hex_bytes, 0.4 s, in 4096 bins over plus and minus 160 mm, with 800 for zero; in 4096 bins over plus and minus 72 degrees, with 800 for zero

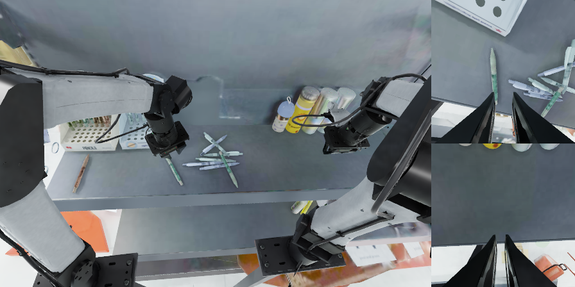R 364 468 373, -2 97 22, 100 1 7, 15. L -102 494 363, 6 99 13, 85 -12 51, 27. Camera 565, 4 77 63, 100 -5 0

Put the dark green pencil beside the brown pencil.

7B180C84B80C7DA814DA27FE7F27FF80B7F97FFB7E
